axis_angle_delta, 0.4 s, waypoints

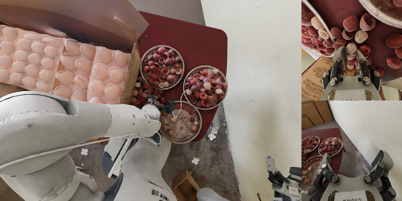R 456 -350 297, 92 25 -29, 25 -97 -2, 126. L 378 185 40, 31 11 -94, -88 -33 -33, 27. Camera 389 200 704, -3 -2 -100, 53 -85 0

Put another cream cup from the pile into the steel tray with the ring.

left position: -0.1 -0.9 3.8; rotation: -0.32 -0.93 -0.15 0.7; gripper: 2.2
